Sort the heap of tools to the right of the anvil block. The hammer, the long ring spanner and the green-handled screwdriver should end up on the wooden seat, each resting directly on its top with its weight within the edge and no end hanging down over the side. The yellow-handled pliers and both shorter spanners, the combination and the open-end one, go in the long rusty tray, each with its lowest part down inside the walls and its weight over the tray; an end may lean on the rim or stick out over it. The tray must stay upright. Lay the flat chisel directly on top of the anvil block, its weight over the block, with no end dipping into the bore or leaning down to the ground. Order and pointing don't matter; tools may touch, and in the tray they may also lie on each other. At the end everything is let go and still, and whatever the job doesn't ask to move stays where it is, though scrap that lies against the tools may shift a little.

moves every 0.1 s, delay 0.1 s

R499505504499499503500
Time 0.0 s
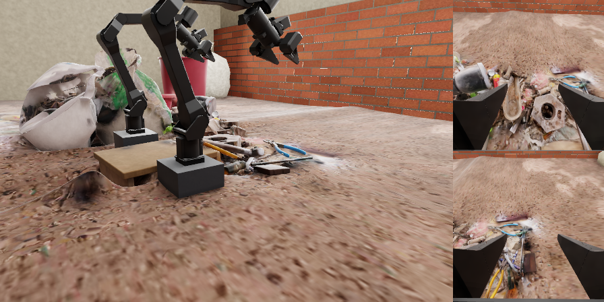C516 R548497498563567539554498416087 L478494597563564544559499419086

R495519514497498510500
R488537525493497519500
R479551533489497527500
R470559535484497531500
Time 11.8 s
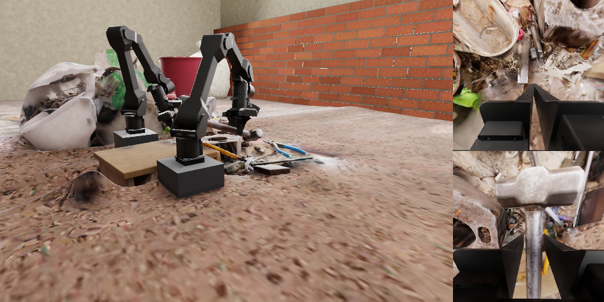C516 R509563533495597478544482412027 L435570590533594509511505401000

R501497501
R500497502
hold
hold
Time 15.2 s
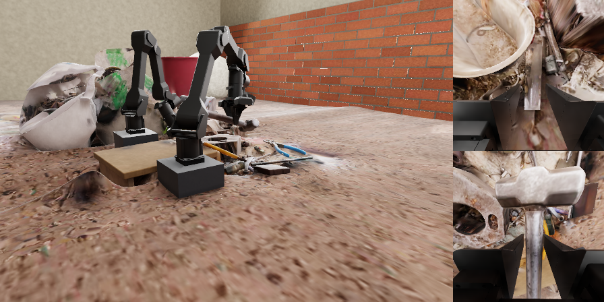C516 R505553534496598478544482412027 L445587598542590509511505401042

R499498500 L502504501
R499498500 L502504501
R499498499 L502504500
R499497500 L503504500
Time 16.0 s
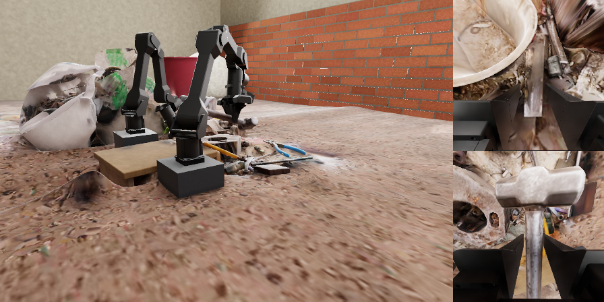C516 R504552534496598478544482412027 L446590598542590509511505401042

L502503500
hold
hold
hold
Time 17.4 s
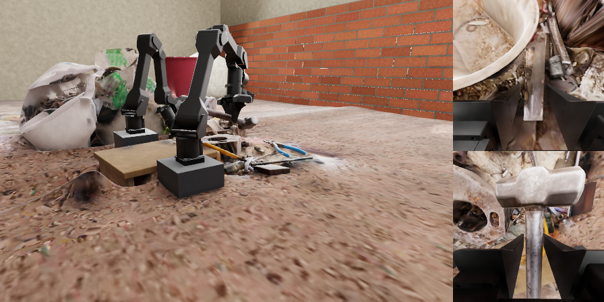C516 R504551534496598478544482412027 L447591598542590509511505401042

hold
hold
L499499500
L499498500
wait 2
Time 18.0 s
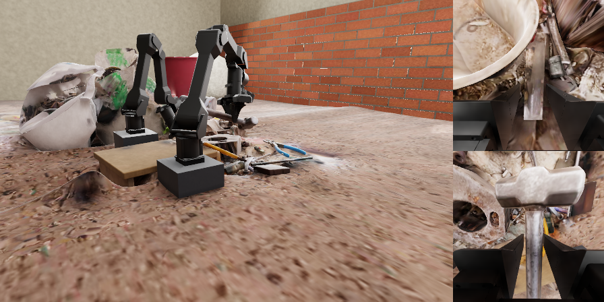C516 R504551534496598478544482412027 L447591598542590509511505401042

hold
hold
L500500500500500500460
L500500499500500500460
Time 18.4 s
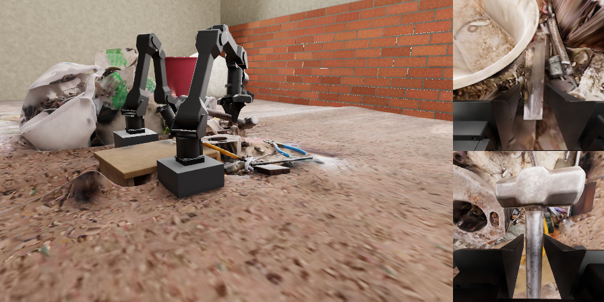C516 R504551534496598478544482412027 L447591598542590509511505401029

L500500499500500500472
L500500499500500500474
L500500500500500500474
L500500500500500500474
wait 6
L492490499
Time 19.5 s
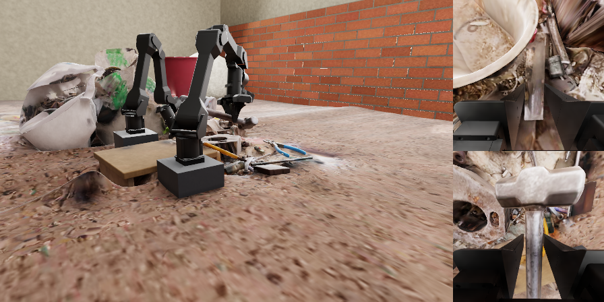C516 R504551534496598478544482412027 L447591598542590510511505401027

L484480499
L477468491
L475461483
L484454478
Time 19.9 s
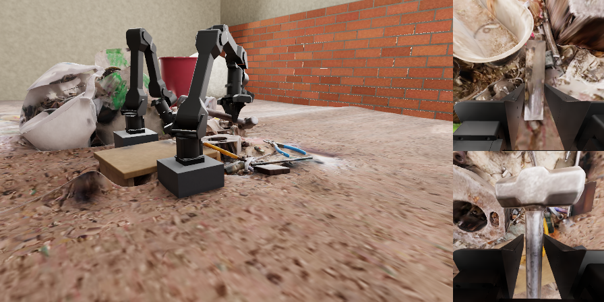C516 R504551534496598478544482412027 L439579595542590509512505401027

L493452476
L506456481
L512462486
L509478494
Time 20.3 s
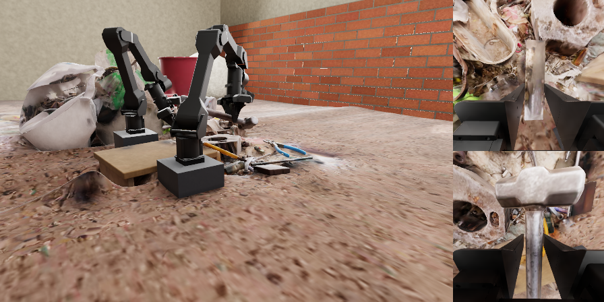C516 R504551534496598478544482412027 L438564588542590509511505401027

L503493499
hold
hold
hold
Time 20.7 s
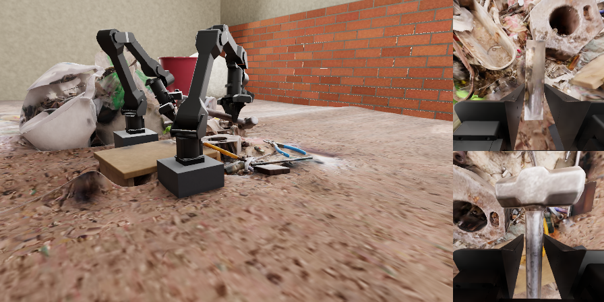C516 R504551534496598478544482412027 L440560587542590510511505401027

hold
R496500501
R486501504501498498490
R471502506503496495490
R457504506504495494490
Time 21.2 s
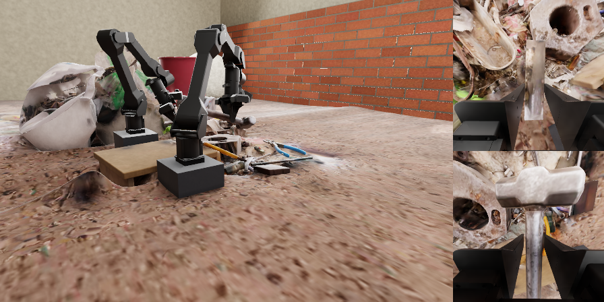C516 R499551535499598480546483413027 L440560587542590510511505401027

R446506504506494493490
R438507500507493493490
R433508494509492493490
R431508488511492494490
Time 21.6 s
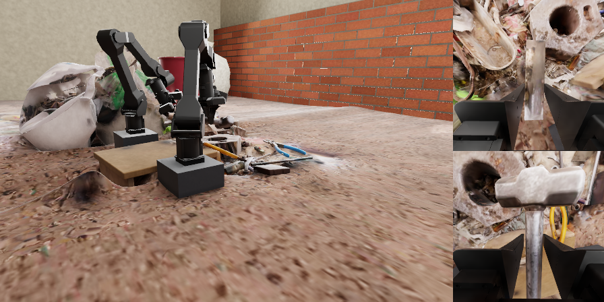C516 R478553535509599489552485416027 L440560587542590510511505401027

R432509482512492495490
R436509476513492497490
R443508472513492499490
R451509469511493501490
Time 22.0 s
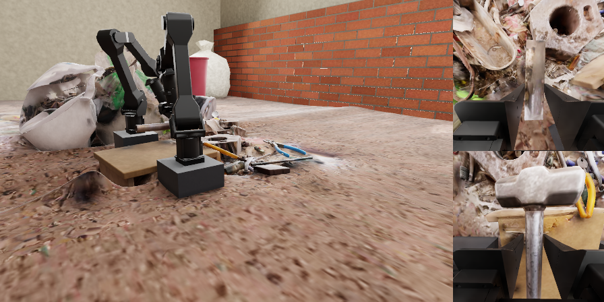C516 R449557524515598509562497422027 L440560587542590510511505401027

R459508470510494502490
R469507474509495502490
R479505479506496502490
R489503488504498502490
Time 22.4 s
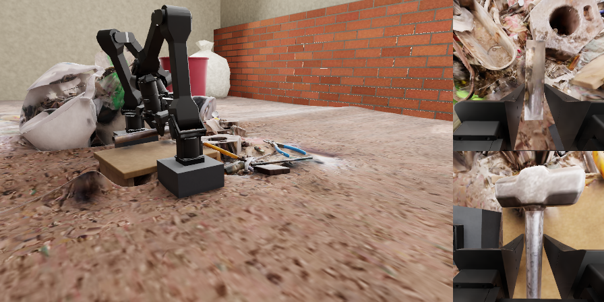C516 R437559514512597520567507426027 L440560587542590510511505401027

R496501496
hold
hold
hold
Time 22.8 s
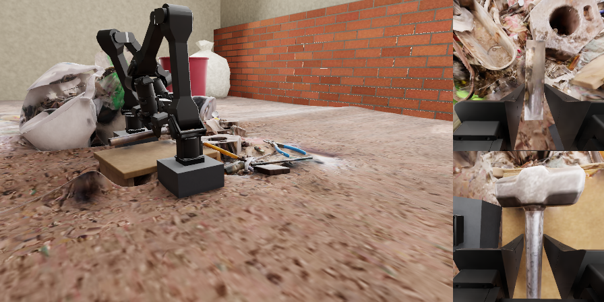C516 R435560512510597523568510428027 L440560587542590510511505401027

hold
hold
L502499501
L507500502498499501490
L515500505497497502490
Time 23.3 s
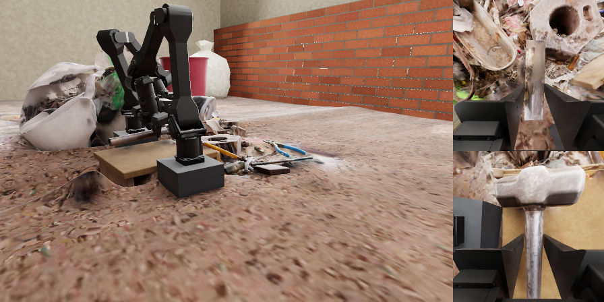C516 R435560512510597523568510428027 L441560587542590509511505401027

L524502506497495502490
L532503506497494502490
L538505504497493503490
L543506501497492503490
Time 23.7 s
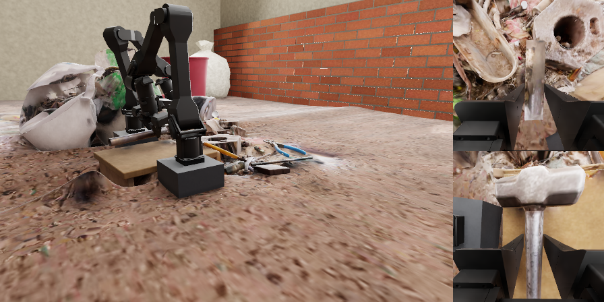C516 R435560512510597523568510428027 L453562589537592508518501402027

L546508497497492502490
L547509492498492501490
L544510489499493500490
L538509488499494500490
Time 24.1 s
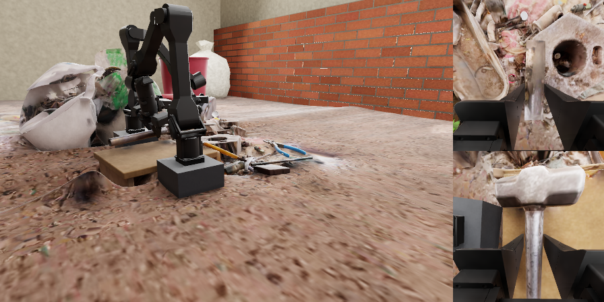C516 R435560512510597523568510428027 L469565587534594509528499404027

L529507490499495499490
L517505493499497500490
L506503497
hold
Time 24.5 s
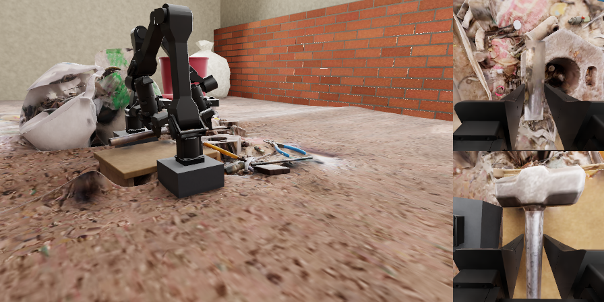C516 R435560512510597523568510428027 L479568583534594510533498406027

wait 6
R499501501 L501501500
R499504500 L500504500
R499504500 L501504500
R500504500 L500505499
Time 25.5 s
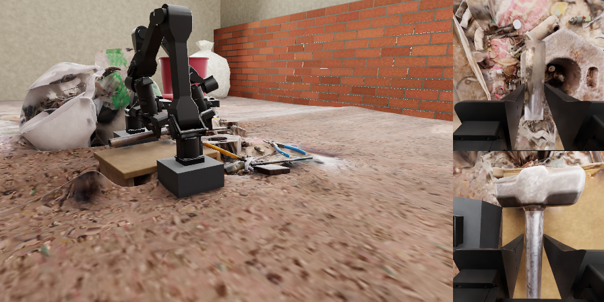C516 R435561512510597523568510428027 L479569583534594509533498406027

R501503500 L500503500
R500503500 L500503500
R500504500 L500504500
R500505499 L500504500
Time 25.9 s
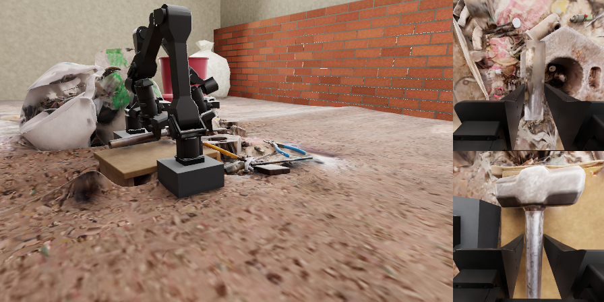C516 R435562512510597523568510428027 L479570583533594509533498406027

R500505499 L500504500
R501503499 L500503499
R500503500 L501503500
R500504500 L500504500
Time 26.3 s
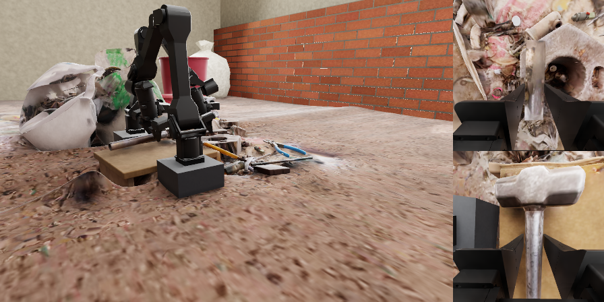C516 R435563512510597523568510428027 L479572583533594509533498406027

R500505499 L500504500
R500504500 L500504500
R500503500 L500503500
R500503500 L500504500
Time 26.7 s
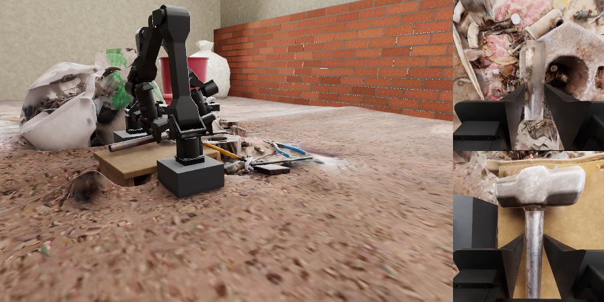C516 R434565512510597524568510428027 L479573583534594509533498406027

R500504500 L500504500
R500505499 L500504500
R500504499 L500505500
R501503500 L500503499
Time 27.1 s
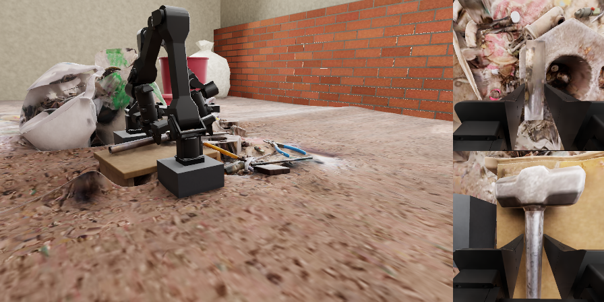C516 R434566512510597523568510428027 L479575583534594509533498406027

R501503500 L499503499
R500504500 L499504499
R500505499 L500505500
R500500500 L500500500
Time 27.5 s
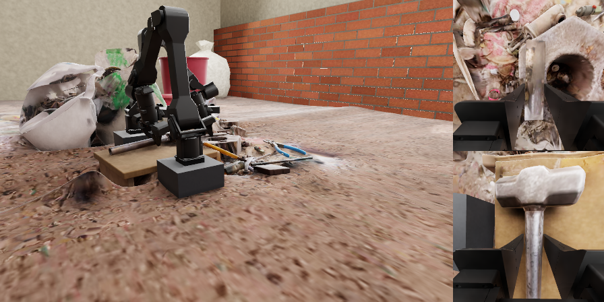C516 R434567512510597524568510428027 L479575583534594509533498406027

R500500500 L500500500
hold
hold
hold
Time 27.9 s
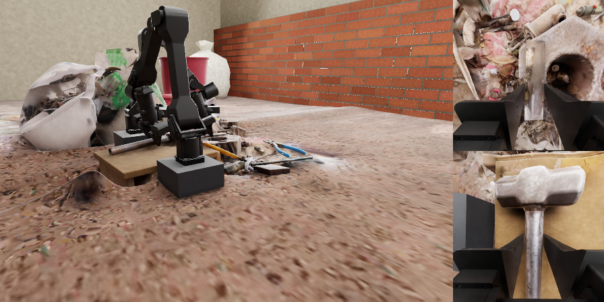C516 R434567512511597524568510428027 L479575583534594509533498406027

R500500499500500500518 L500500500500500500520
R500500499500500500518 L500500500500500500520
R501500500500500500517 L500500500500500500519
L500500500
R501479498 L500479500
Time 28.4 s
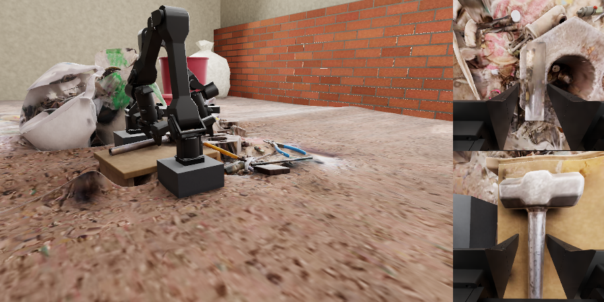C516 R434567513510596525568512428043 L479575584534594510533498406046

R500457498 L500456500
R511449503500492500500 L500444500
R521455506500484500500 L499444500
R517475503499488500500 L500466500
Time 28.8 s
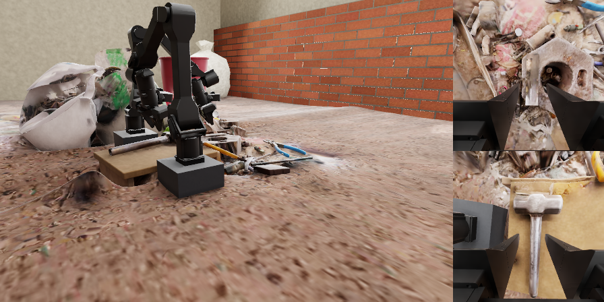C516 R437551514508596525572512432044 L480559584533594510533498406046

R505492500499496500500 L500488500
hold
hold
hold
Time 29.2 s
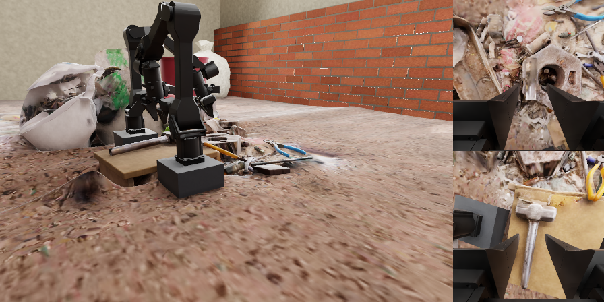C516 R439547514506597525577511437044 L480553584534594510533498406046

hold
R502500501
R505501504500499499500
R510503507499498498500
R516505510497497497500
R521506513497496497500
R526507515496495497500
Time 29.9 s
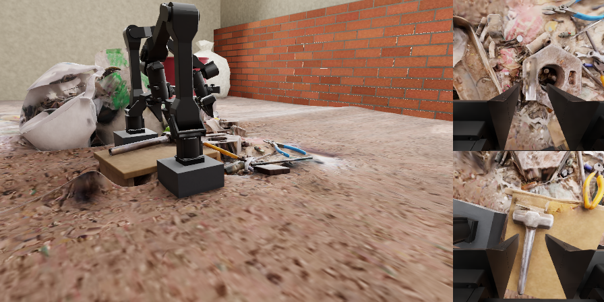C516 R445549518509597522580506440044 L480553584533594510533498406046

R531508515495494497500
R535510516495493497500
R540511515495493497500
R544512513494493497500
